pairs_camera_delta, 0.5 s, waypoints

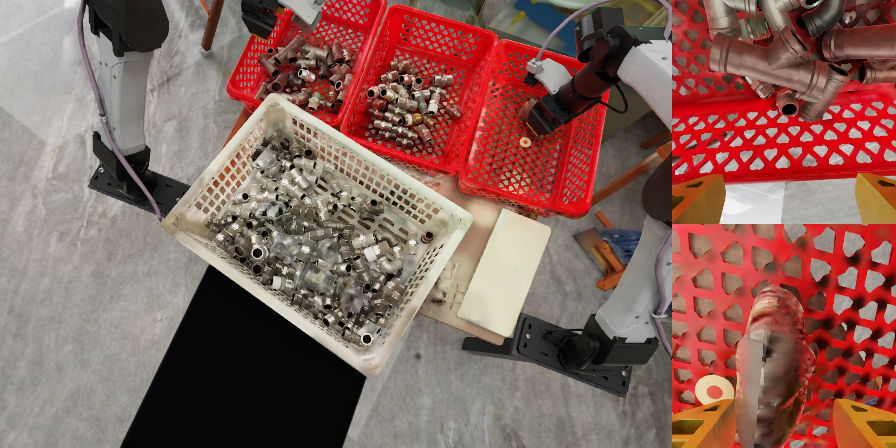R 439 -219 818, -2 18 98, 82 -56 12, 44. L -126 -401 768, -14 22 97, -40 88 -26, 59. Camera 769, 1 -27 -96

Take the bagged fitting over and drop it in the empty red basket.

R: position x=+0 y=-17 z=-68 rotation rx=+0.3 ry=+0.2 rz=+0.0 grip=+1 | L: position x=-12 y=+10 z=+48 rotation rx=+1.3 ry=-3.6 rz=+1.2 grip=+1
